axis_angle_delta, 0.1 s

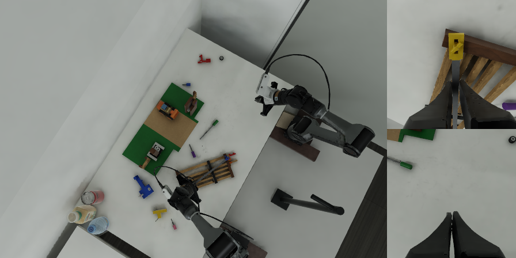R 224 -300 160, 46 6 -88, 14 -99 1, 0. L 285 144 34, -10 -29 -95, 92 -39 2, 8. Camera 291 131 1440, 8 -14 -99, -86 -50 0

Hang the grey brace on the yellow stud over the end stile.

right position: 0.0 0.0 0.0
left position: -0.1 -0.2 -0.1; rotation: -0.46 0.80 0.38 1.2; gripper: 0.5
